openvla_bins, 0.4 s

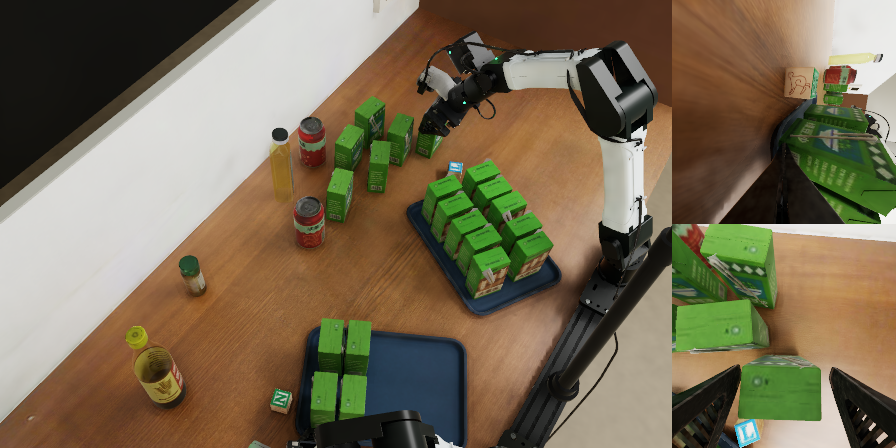R 216 -239 1399, -46 24 85, 52 -71 48, 89. L -42 359 1071, 6 -46 89, 5 -89 -46, 0. Camera 1101, 0 -58 -82

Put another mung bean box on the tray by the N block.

128 129 129 127 127 127 229 128 128 129 128 128 128 0
